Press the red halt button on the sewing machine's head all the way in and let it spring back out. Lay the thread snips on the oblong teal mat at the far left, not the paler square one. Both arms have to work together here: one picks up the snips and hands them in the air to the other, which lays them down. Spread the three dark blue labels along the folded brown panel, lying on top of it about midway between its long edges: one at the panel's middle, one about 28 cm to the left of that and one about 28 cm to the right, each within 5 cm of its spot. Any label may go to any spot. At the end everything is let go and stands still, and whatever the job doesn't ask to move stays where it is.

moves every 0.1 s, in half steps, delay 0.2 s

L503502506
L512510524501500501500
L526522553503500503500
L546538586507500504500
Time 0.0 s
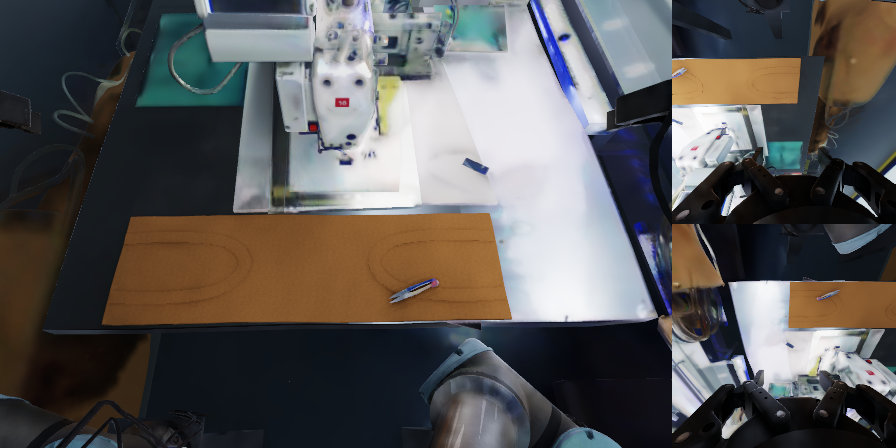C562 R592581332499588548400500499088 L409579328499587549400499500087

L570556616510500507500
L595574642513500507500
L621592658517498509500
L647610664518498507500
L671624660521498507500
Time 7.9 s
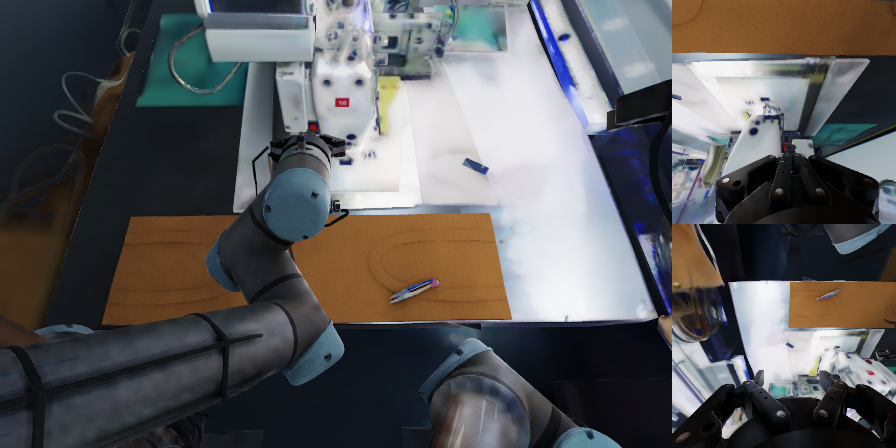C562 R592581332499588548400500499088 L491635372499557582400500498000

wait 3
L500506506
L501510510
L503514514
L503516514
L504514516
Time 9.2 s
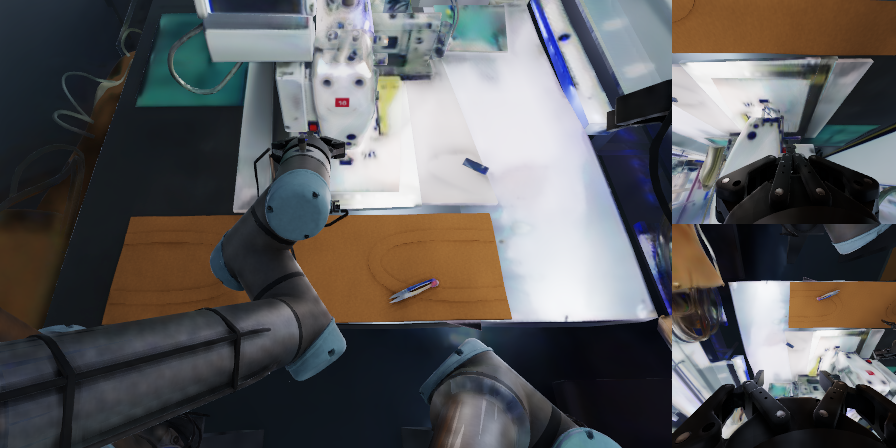C562 R592581332499588548400500499088 L491639374498557582400500498000

L504506510
L504504510
L504502510
L504502510
L503502511
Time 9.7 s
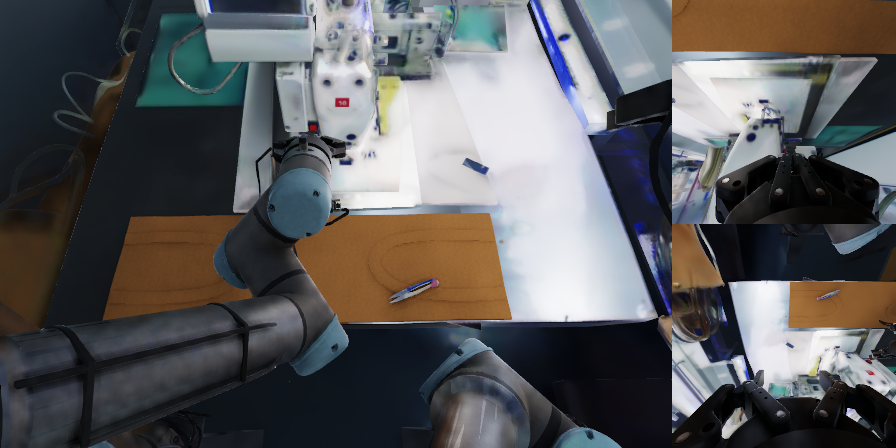C562 R592581332499588548400500499088 L491640375498557582400500498000

L501500510
L501500510
L501500510
L501498510
L503498509
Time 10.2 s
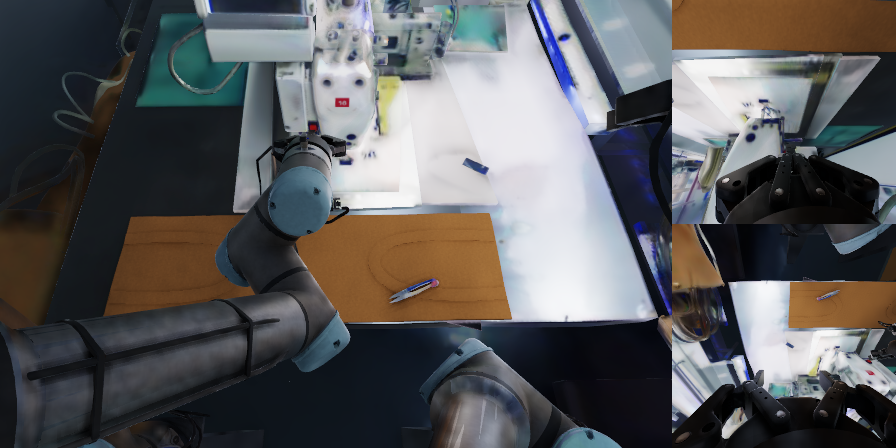C562 R592581332499588548400500499088 L491640376498557582400500498000

L503498509
L503498509
L503498509
L503498509
L503498509
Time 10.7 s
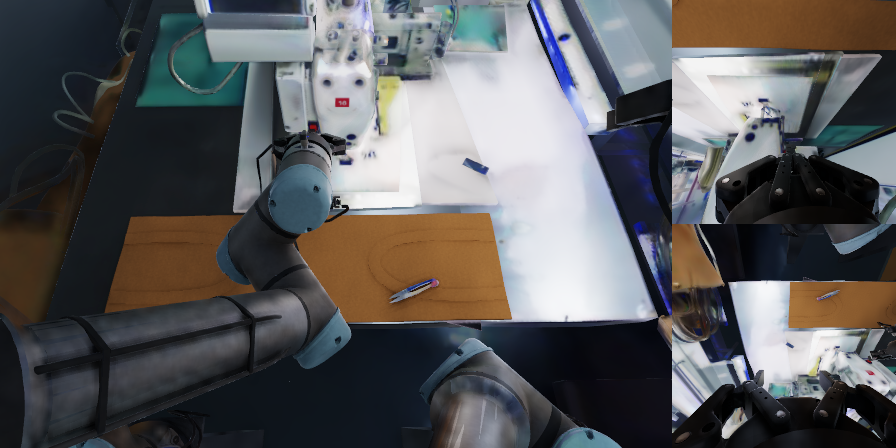C562 R592581332499588548400500499088 L491640377498557582400500498000

L503498506
L503498506
L501498504
L501498504
L503498503
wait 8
L500498503
L501498504
L501498504
L501498507
L501498507
L500498506
L501498507
L501498507
L501498507
L501498507
L500500500
hold
L499500499
L499500490
L500500492
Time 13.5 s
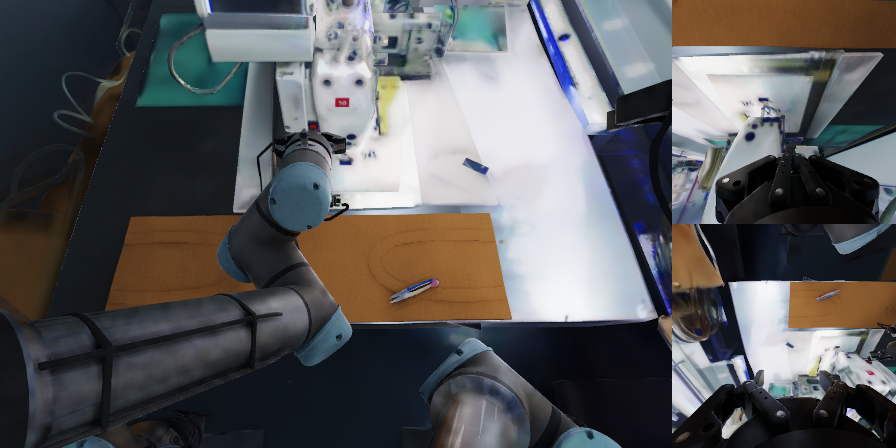C562 R592581332499588548400500499088 L491640378499557582400500498000

L500500492
L499500493
L499500496
L499502496
hold
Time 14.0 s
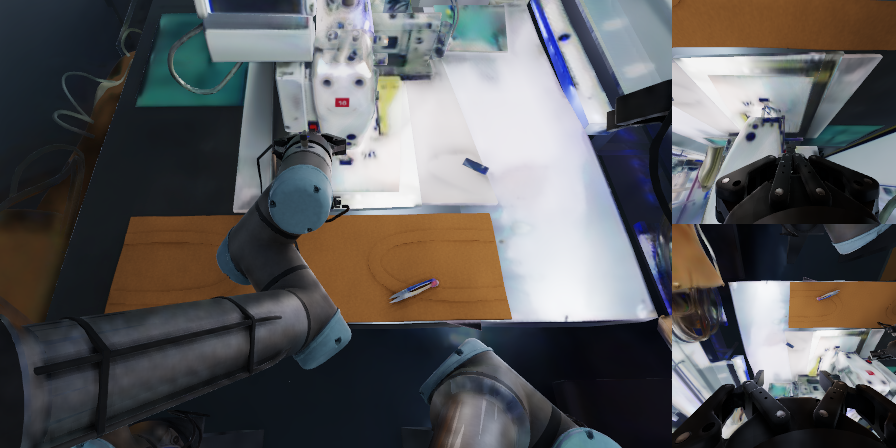C562 R592581332499588548400500499088 L491640377499557582400500498000

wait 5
L500490494
L500480486
L502472479
L501466475
L500474480
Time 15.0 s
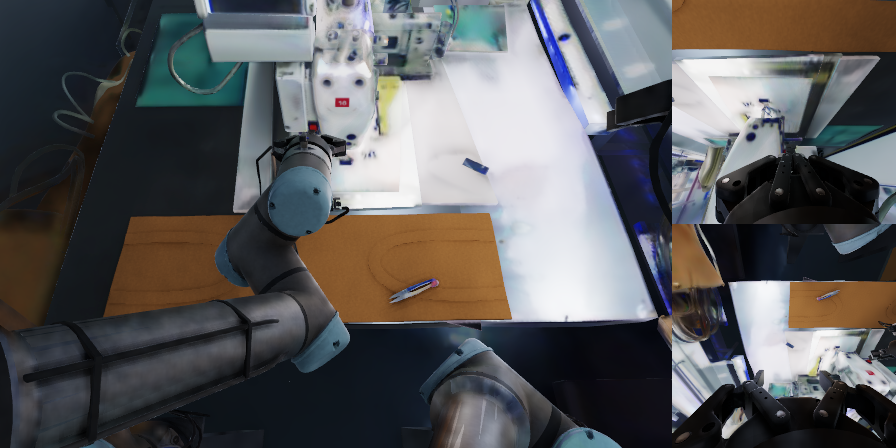C562 R592581332499588548400500499088 L491639375499557582400500498000

L500482486
L500490492
L500494497
hold
hold
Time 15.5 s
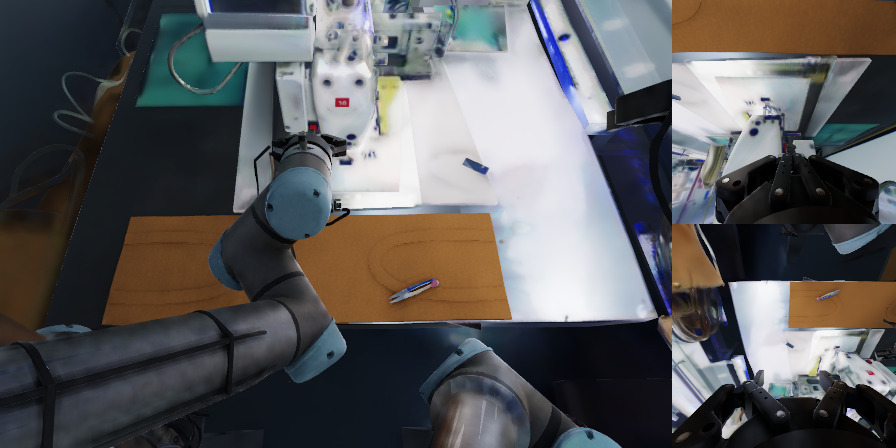C562 R592581332499588548400500499088 L491636373499557582400500498000

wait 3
L497502500499502501500
L489506503496502504500
L473512504493506510500
L453520506487508515500
L435528507481514521500
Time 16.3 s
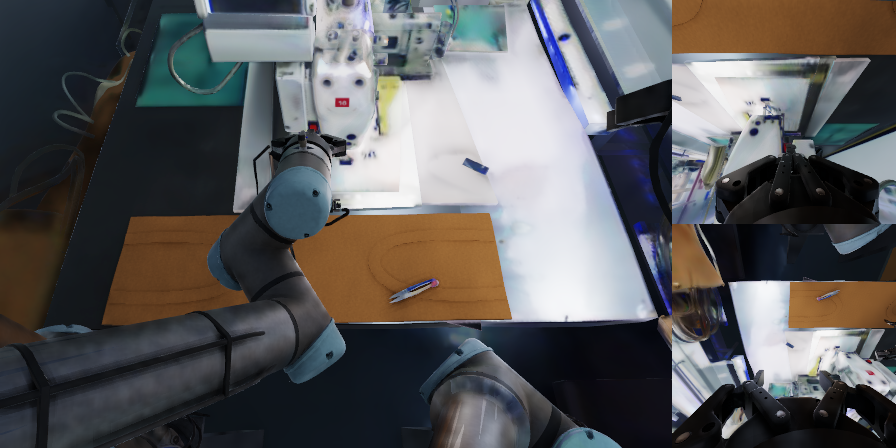C562 R592581332499588548400500499088 L491636373499558581400499499000

L414538505475518526500
L395544501470522529500
L378550495465526530500
L364554486461530532500
L353558477460536530500
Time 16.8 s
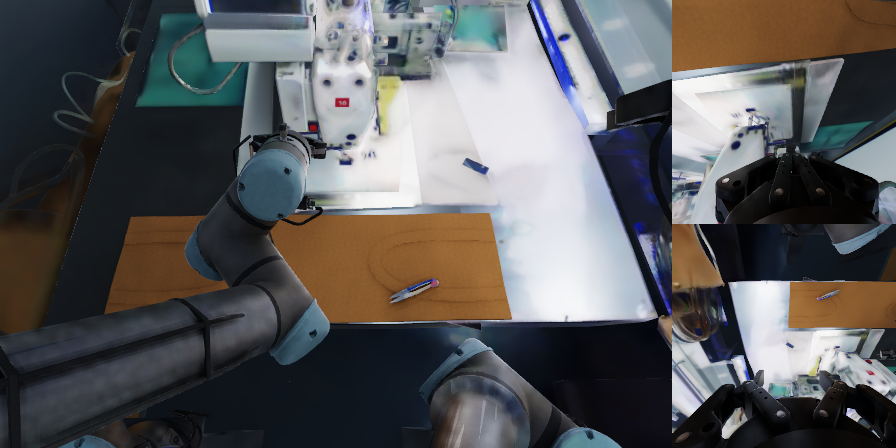C562 R592581332499588548400500499088 L479641374497567574401487508000

L347558464456540529500
L343558452454544525500
L343554437454548519500
L346550423456552515500
L350544411457554508500
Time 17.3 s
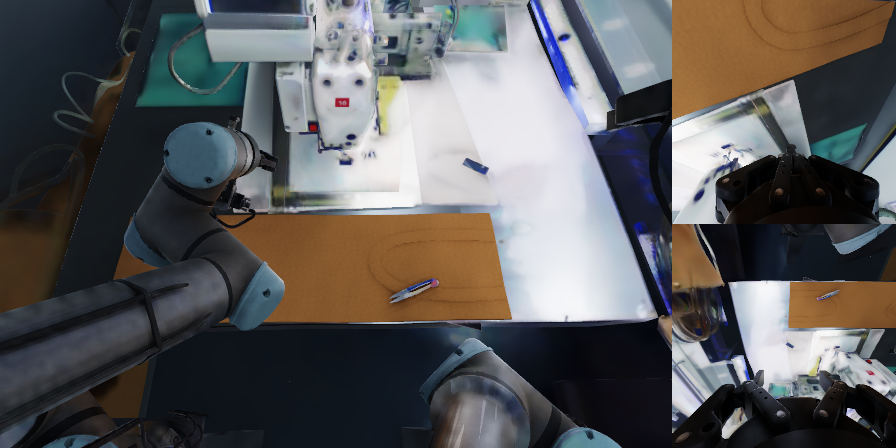C562 R592581332499588548400500499088 L457649370499581558408477531000

L359536400460556502500
L369528393465556495500
L382518386471556490500
L396508383476554484500
L409500382482552478500
